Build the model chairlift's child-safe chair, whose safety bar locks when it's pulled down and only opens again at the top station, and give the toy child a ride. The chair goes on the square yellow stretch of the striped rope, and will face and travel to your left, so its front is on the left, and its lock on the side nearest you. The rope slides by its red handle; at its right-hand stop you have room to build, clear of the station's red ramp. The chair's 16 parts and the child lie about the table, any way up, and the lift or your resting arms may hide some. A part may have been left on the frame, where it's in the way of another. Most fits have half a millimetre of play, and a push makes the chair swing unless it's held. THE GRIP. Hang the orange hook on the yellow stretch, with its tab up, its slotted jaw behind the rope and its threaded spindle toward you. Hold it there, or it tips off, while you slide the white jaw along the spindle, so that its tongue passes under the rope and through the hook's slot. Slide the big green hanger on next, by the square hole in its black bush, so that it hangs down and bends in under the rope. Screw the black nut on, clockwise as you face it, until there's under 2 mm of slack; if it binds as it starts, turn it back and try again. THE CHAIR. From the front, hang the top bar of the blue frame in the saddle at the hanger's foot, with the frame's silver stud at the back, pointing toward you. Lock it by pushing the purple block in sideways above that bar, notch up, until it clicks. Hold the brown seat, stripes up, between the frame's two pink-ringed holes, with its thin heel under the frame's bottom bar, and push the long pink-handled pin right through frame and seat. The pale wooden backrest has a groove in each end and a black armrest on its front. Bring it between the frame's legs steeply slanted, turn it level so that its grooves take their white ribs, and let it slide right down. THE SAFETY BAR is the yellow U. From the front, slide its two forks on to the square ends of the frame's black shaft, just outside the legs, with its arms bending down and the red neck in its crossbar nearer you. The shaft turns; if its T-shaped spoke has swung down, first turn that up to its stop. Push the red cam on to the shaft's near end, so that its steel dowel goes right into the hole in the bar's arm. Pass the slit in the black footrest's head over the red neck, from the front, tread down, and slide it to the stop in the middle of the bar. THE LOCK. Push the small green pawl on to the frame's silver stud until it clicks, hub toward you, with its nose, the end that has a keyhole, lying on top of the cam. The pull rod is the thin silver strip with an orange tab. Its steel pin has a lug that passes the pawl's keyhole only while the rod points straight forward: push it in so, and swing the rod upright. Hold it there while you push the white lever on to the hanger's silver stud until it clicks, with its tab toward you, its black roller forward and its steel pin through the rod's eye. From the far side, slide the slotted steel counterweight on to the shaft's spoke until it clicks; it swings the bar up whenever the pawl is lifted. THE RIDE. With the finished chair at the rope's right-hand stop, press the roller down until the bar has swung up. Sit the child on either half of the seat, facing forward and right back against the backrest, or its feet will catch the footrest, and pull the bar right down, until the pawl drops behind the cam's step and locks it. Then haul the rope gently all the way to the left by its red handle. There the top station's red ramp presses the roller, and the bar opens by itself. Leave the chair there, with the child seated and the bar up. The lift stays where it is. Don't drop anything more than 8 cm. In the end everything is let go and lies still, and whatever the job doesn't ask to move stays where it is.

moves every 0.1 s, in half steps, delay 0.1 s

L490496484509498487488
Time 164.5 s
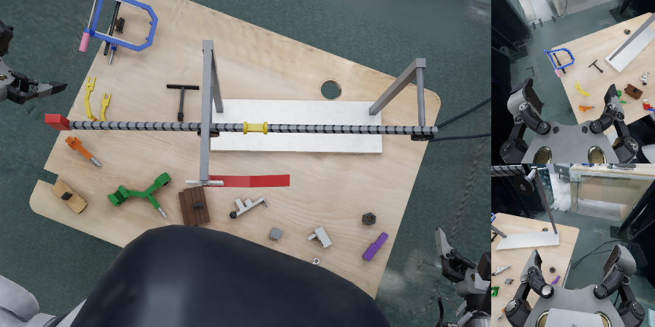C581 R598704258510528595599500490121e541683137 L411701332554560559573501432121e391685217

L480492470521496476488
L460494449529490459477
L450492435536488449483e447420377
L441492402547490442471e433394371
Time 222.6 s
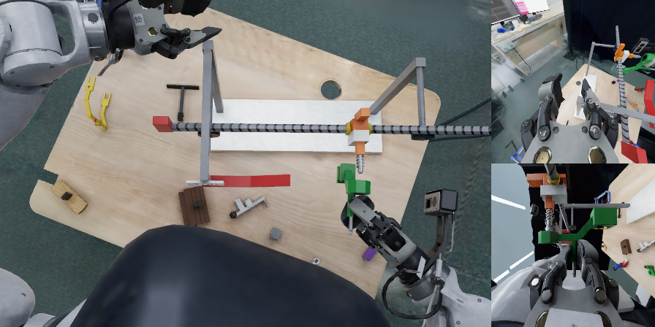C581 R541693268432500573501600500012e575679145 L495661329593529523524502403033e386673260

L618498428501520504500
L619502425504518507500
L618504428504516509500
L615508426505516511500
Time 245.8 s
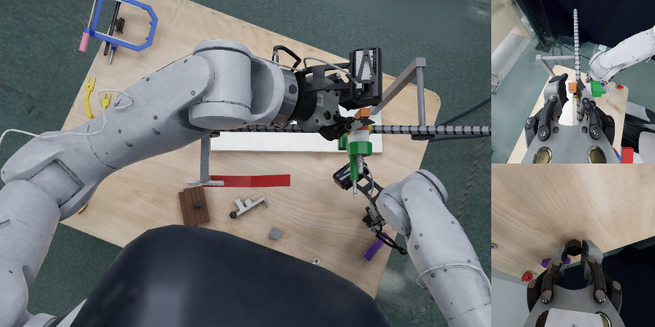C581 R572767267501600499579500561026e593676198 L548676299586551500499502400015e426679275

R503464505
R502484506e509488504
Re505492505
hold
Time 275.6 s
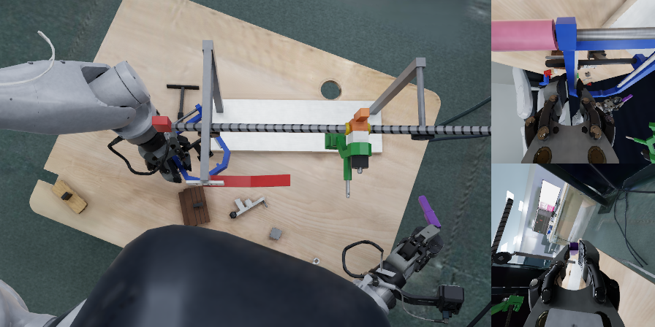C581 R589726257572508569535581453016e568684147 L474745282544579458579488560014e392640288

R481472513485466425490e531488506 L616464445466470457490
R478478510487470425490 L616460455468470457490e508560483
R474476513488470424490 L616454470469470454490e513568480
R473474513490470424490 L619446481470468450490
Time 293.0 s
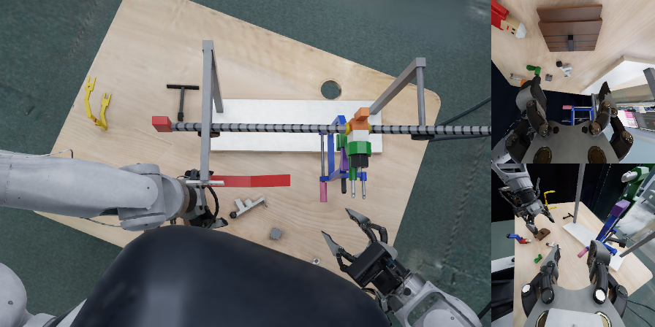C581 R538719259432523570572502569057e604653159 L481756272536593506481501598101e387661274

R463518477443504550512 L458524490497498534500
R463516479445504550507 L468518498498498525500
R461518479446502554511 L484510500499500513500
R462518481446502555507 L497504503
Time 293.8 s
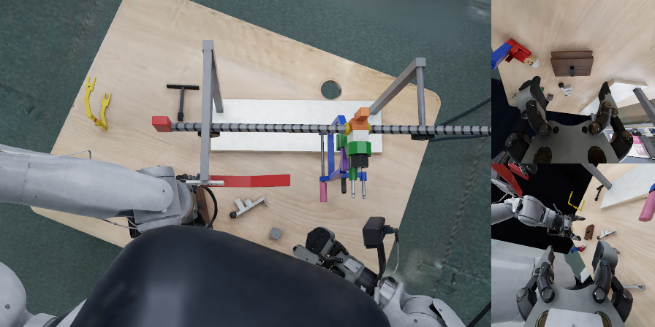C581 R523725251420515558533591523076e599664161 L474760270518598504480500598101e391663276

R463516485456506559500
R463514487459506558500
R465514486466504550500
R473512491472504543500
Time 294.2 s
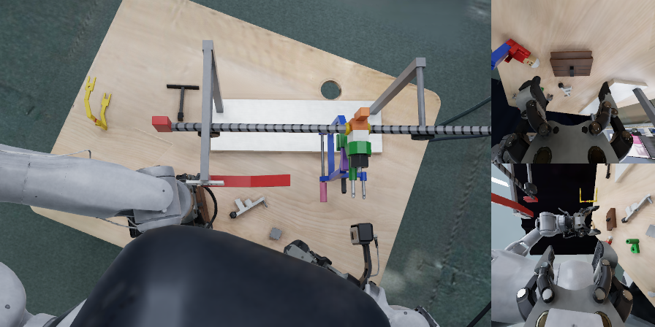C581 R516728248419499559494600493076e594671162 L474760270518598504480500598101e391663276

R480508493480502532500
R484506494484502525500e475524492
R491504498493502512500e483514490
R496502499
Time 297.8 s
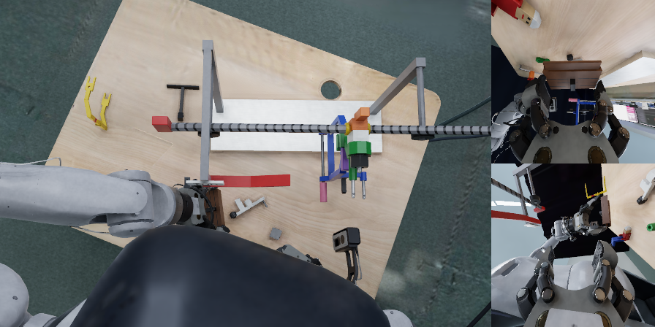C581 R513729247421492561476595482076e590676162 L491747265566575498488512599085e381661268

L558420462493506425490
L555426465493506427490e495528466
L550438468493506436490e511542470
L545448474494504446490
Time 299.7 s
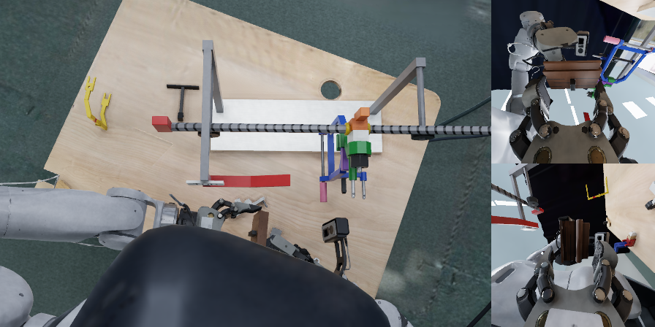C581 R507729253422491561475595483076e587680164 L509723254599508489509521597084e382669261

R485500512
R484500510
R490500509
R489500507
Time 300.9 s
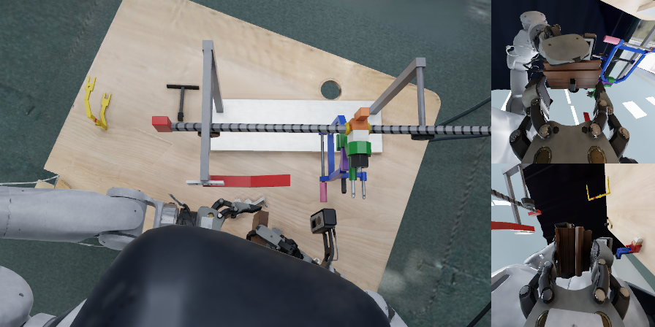C581 R502729256421491561476596483063e583684166 L509723254599507489509521597084e382669261

R501500502500500500460
hold
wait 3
L500500500500500500514
L500500500500500500514
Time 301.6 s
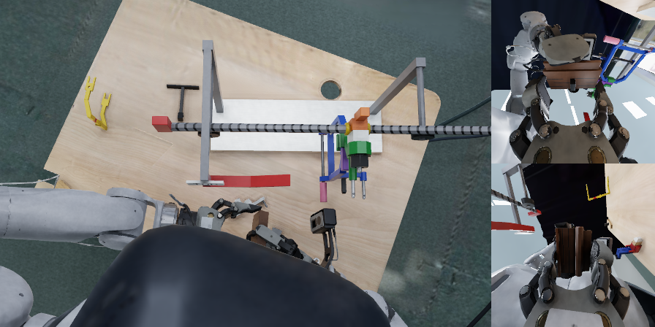C581 R502729256421491561476596483063e583684166 L509723254599508489509521597085e382669261

L500500500500500500512
hold
hold
hold
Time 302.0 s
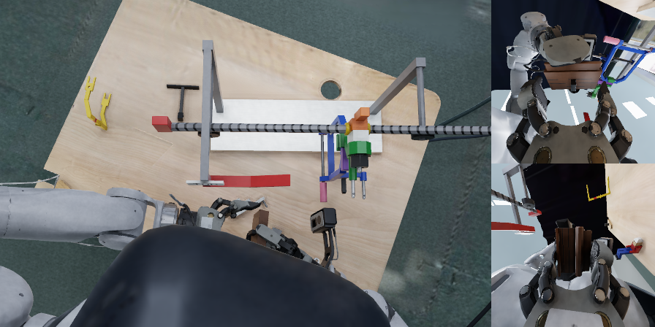C581 R502728256422491561476596483063e583684166 L509723254599508489509521597097e381668261

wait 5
L478498504
L456496505
L437504521508504516500
L432508532514508531500
R501504502501502487490 L441508553525512547500
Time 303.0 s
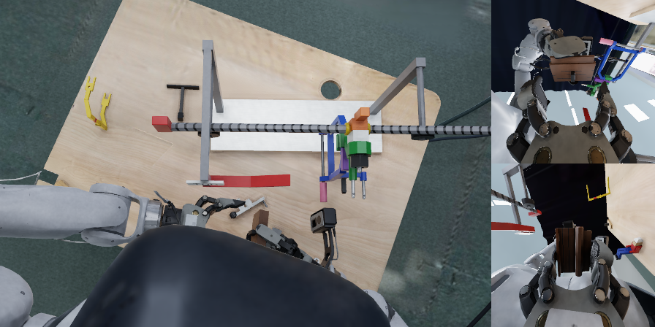C581 R502728256422491561476596483063e584683165 L498724256597519486510518598097e376660262

R499508504501504473490 L453510564532514558500
R497510511503506458490 L467502564532512550505
R494514516503506448490 L477500556528512542505
R484518533505502441490 L486500541521510532500
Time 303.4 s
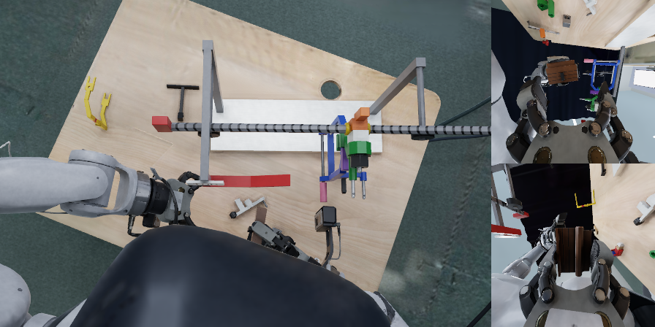C581 R502733259425514565505599484063e586681165 L489729266581557485516504599101e372649265

R475522546508496438490 L491496536516506523500e501496504
R469514554511494447490 L495496520507502513500e499502498
R466510550509494456490 L502494508
R469508539506494467490 L502496501
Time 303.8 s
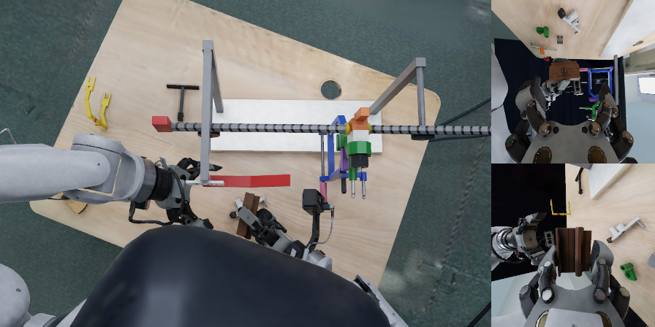C581 R498740268435542564545588488063e585683170 L487729271574566487518499598101e372648266

R473502532507496478490
R484500519503498489490
R491496506
hold
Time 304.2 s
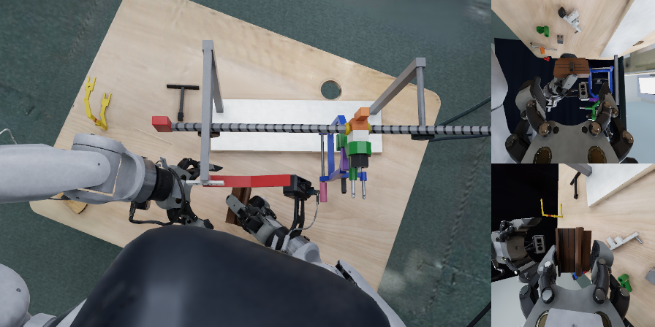C581 R495740272438546564554584491063e583686174 L487729271574566487518499598101e372649266

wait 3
L515510496
L530522494501502502500
L535526491
L528524495
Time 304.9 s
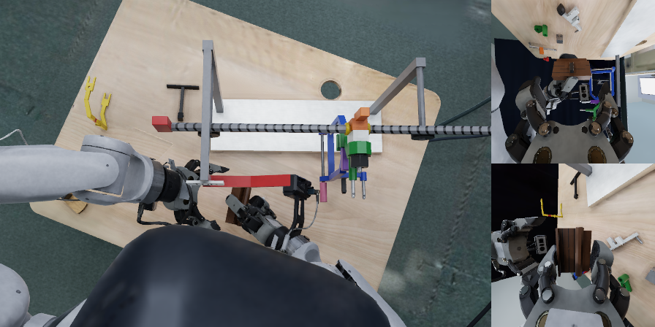C581 R495740272438546564554584491063e583686174 L492731270573567487519499598101e375652267

L520518497501502502500
L514518498
L514514498
L512514497
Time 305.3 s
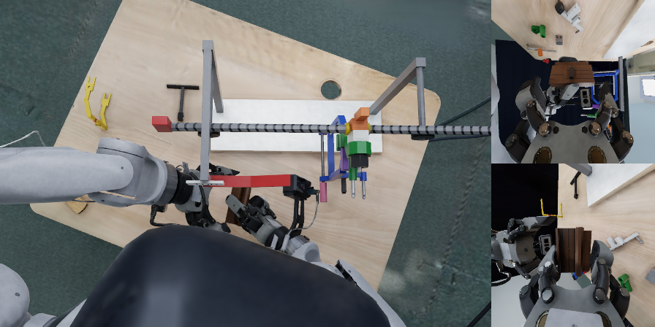C581 R495740272438546563554584491063e583686174 L496734269573567486520499598101e378656268

L508512498
L506512498
L506512498
L508512498
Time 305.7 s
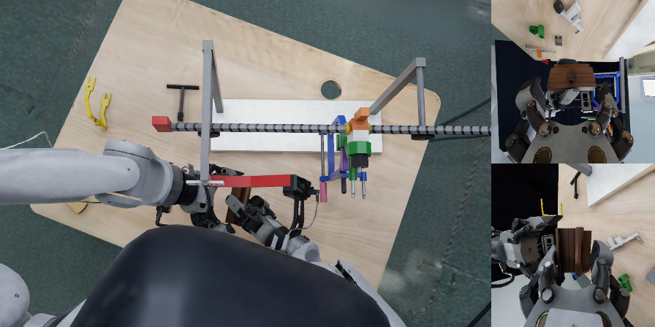C581 R495740272438546563554584491063e583686174 L498736269573567486520498598101e380658269

L508512498
L504510499500500500460
L499506498500500500460
L498506501501500502460
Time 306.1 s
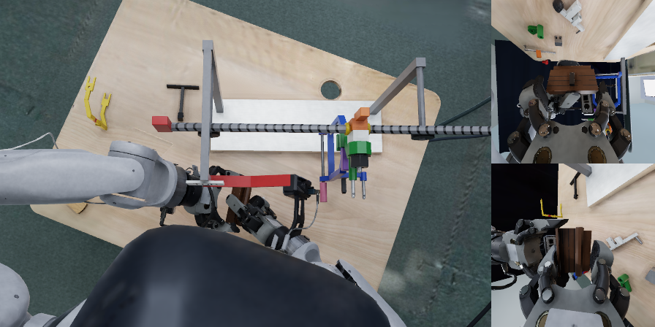C581 R495740272438547564554584491063e583686174 L499737269573567486520499598092e381660269

L496504501501500502460
L496504501501500502460
L498504501
L498504501
L498504501
L498504501
L498504501
L498504501
L498504501
L499504502
L499502502
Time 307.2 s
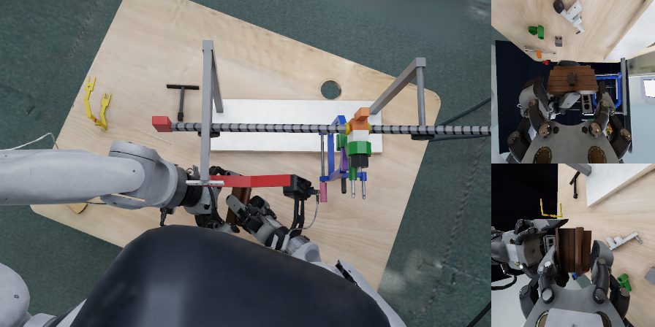C581 R495740272438547563554584491063e583686174 L499737268573567486520499598092e381660269

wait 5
R498498501500500500514
R498498501500500500514
R498500501500500500512
R502504499
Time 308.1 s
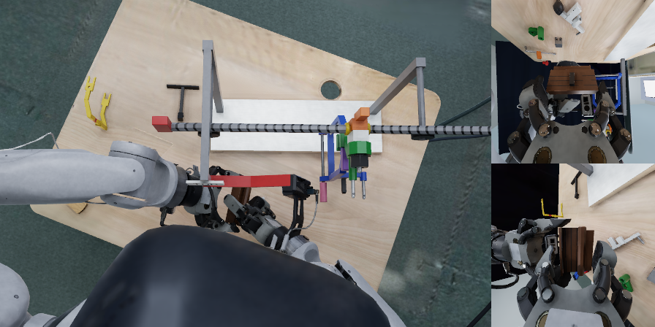C581 R495739272438546564554584491075e583686174 L499737269572568486520499598092e381660269

R504506499
R504506499
R504506499
R504506499
R504506499
R504506499
R504506499
R504506499
R502504499
R502504499
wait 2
R515492486
R528482472
R551478464506504498500
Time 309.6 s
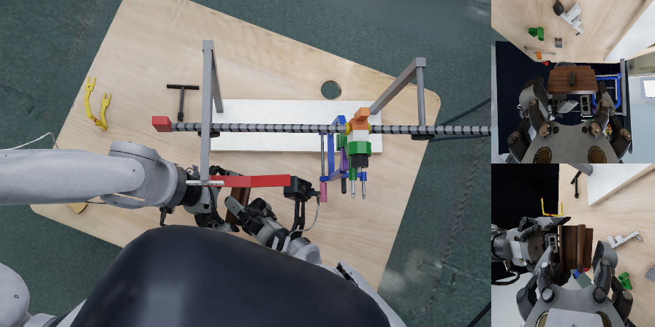C581 R497738269438546563554584491076e585683172 L498737269572568486520499598092e381660269

R567478464510508497500
R598492464516520492487 L505502503513506493490
R618500469524528490487 L509502504524512488490
R622518478529532484465 L509508504537520484490
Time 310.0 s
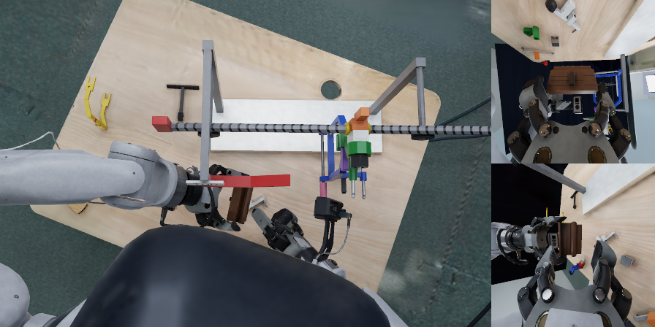C581 R514734264449538577556583496065e591675163 L500737270575565489524488596092e381660269

R623528495532536481471 L514508507548526477490
R598534511528532480479 L519512508553530474490
R578534523526528481493 L520514507557532475490
R553522528521522486500 L520514507561534474490
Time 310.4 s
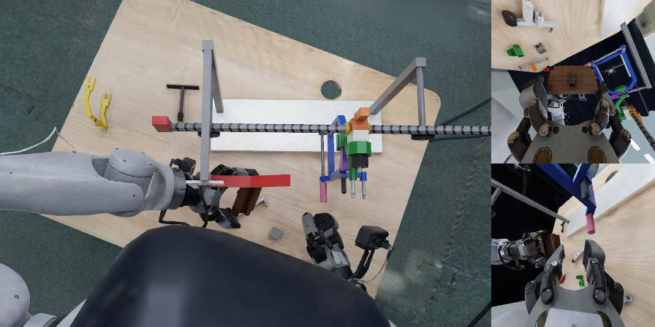C581 R536739267473524593567575500034e591673158 L504738273585553496536447576092e382662268

R539520523516516490500 L520512507561534472490e518528491
R518510514509508496500e478520495 L520512511561534474490e523532492
R506504507e486510495 L521512515562532476490
L524512519564530477490
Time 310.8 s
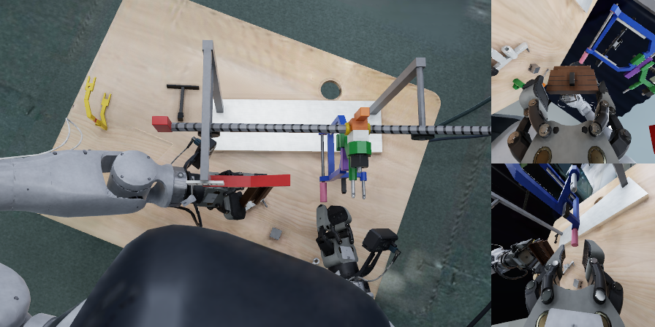C581 R540741269481518596570572500033e587678159 L509739275593536494536413533092e387667268

L524512519567530478490
L522512519568530482490
L521512524569528486490
L522510527571524488490e531522500
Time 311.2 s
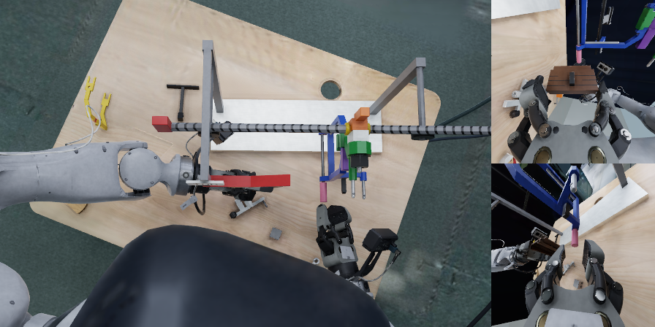C581 R540741269481518596570572500033e586678158 L513741279596527488524405479092e394671270

L524508529572522489490e528522497
L523506533572516491490
L524506535575514493490
L524504535575512495490
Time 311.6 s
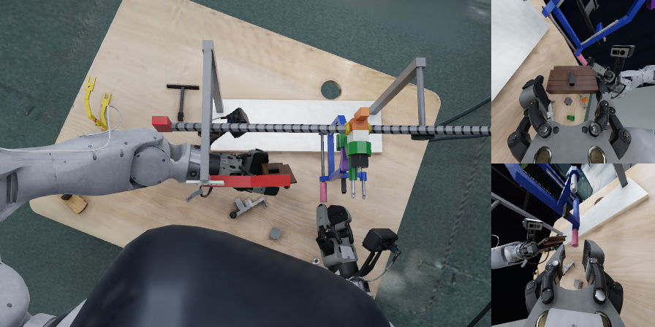C581 R540741269481518596570572500033e586678158 L517743285596527489512429430092e399674270

L522504538575510495490
L521502534573510495490
L520504530572510498490e515512496
L525502524562508498490e517514495
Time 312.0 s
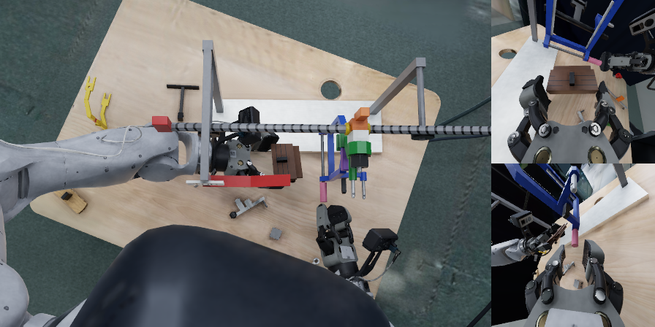C581 R540741269481518596570572500033e586678158 L521744292596529497504477403092e403675272

L527502524551506497490
L534502512528504497490
L538500504510502499490
L527498499
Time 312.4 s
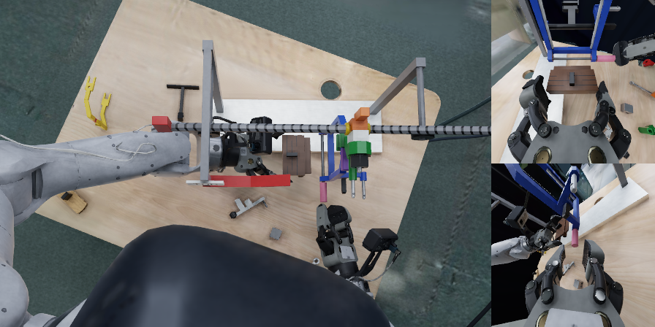C581 R540741269481518596570572500033e586678158 L528744295596528501501500400092e407677272

L511498501
hold
hold
hold
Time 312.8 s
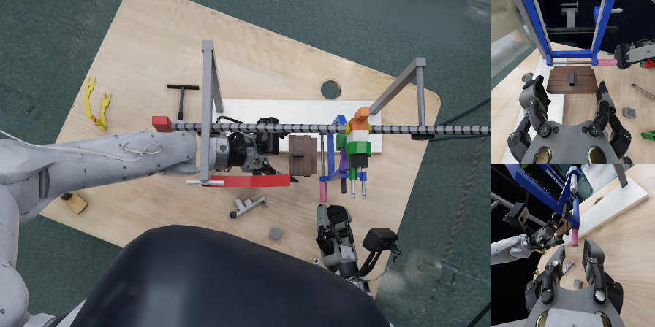C581 R540741269481518596570572500033e586678158 L529744295596529501501500400092e409677272

hold
R500502506
R498504515
R498502523
R498500525499502498500
R502500516
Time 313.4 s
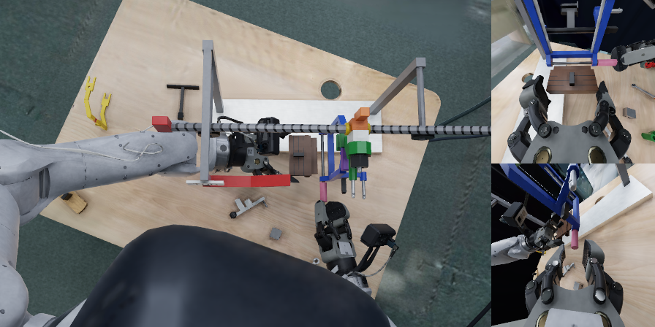C581 R540742272481519596570571500033e585680160 L529744295596529501501500400092e409677272

R499500513
R500502515
R498502517
R500502516
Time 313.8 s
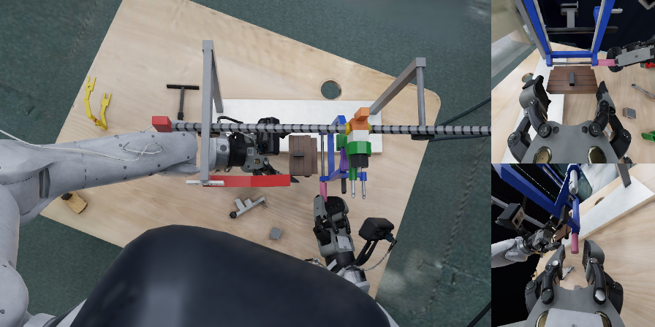C581 R539743275481519596570571500033e584681161 L529744295596529501501500400092e409677272

R498502517
R499500513
R502500508502500499467
R503500503502500499467
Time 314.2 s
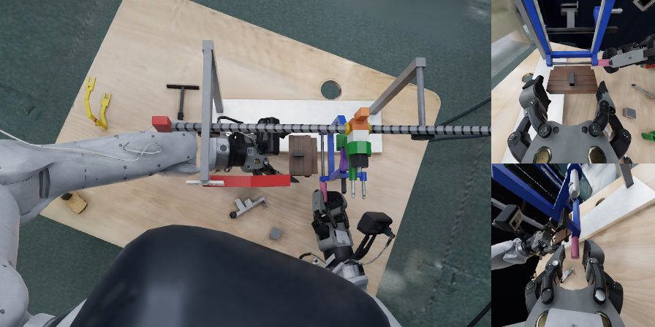C581 R539743277481519596570571500021e583682162 L529744295596529501501500400092e409677272

R501500502500500500480
R501498502500500500486
R501498502500500500486
R501498502500500500486
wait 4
R500500494
R501500487
R499500488
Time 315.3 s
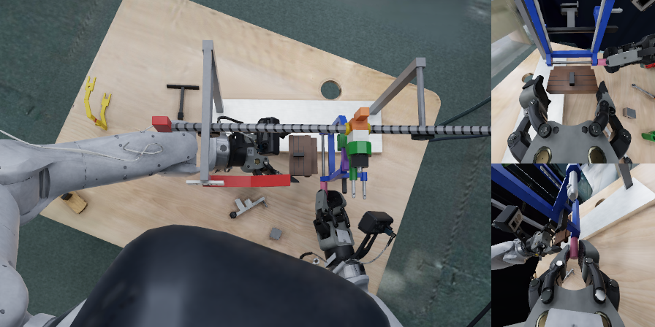C581 R540743276481519596570571500015e584682162 L529744295596529501501500400092e409677272

R496500486
R498500484
R498500486
R497502490
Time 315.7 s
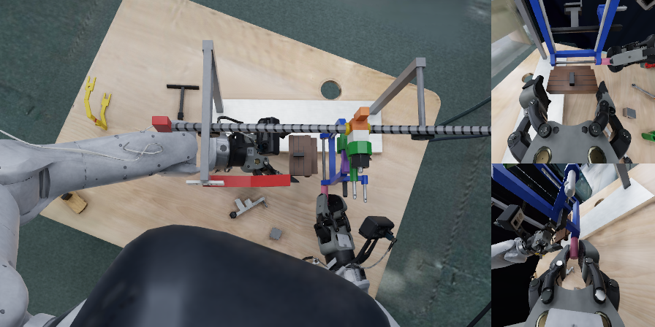C581 R540742275482518597570571500015e584681161 L529744295596529501501500400092e409677272

R496504493
R497504495
R497504495
R497504497
R497504497
R497504497
R499504496
R499504496
R499504496
R499504496
R499504496
R499504496
R499504496
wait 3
R500502506 L501496502
R500502516 L503494503
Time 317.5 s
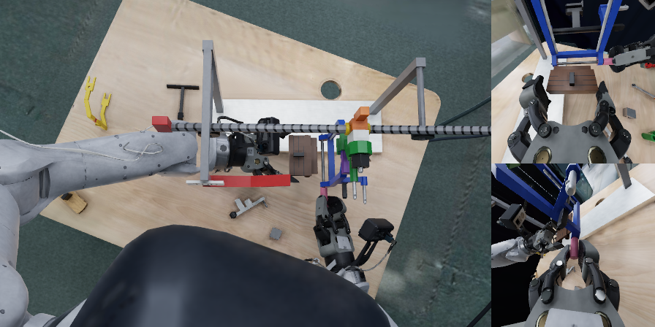C581 R539742274481518597570572501015e584681161 L529744295596529501501500400092e409677272

R501502520 L505494505
R503502520 L505494505
R504500514 L509496504
R502498508 L513496503
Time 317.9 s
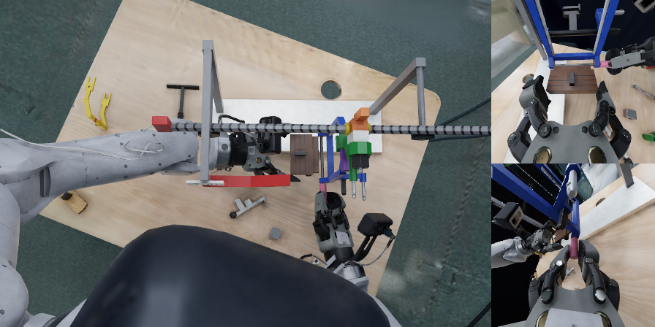C581 R539743276481518596570571500015e584682162 L530743296596529501501501400092e409677272

R502498506 L511496503
R502498506 L511498503
R502498506 L511500503
R503498505 L509498502
